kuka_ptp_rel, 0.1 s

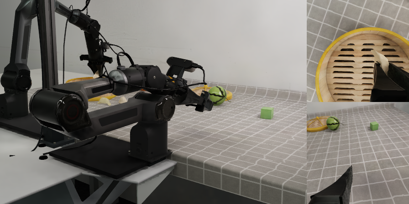R joints -1 1 2 -4 26 10, 169 -312 104, 90 -7 -43, -11 -99 -8, 100. L joints 0 104 -77 13 47 -26, 423 336 95, 32 17 -93, 33 -94 -6, 15. Camera -721 -872 336, 76 61 -22, 62 -78 0

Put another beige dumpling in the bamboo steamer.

L: PTP_REL {A1 0.30, A2 0.55, A3 0.70, A4 0.27, A5 -1.27, A6 -0.71}
L: GRIP(9.6)
